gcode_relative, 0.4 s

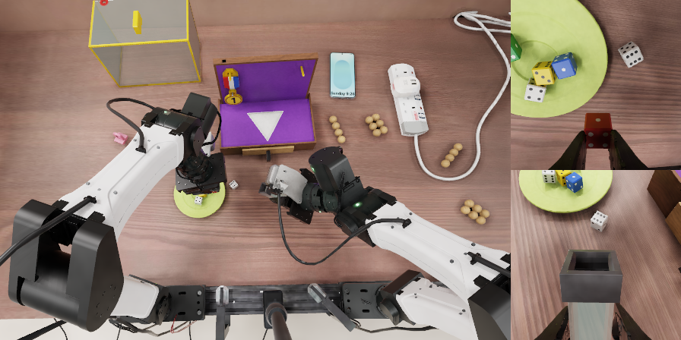R 228 -14 76, 23 66 -72, 94 -34 -1, 22. L 243 129 89, -15 -18 -97, 16 -98 15, 15. Camera 63 33 785, 30 0 -95, -1 -100 -1

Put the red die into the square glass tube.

T1 G91 G1 X0.0 Y0.0 Z0.0 A0.0 B0.0 C0.0 S11.3
T2 G91 G1 X6.0 Y-36.3 Z27.7 A-3.2 B17.1 C24.0 S10.8
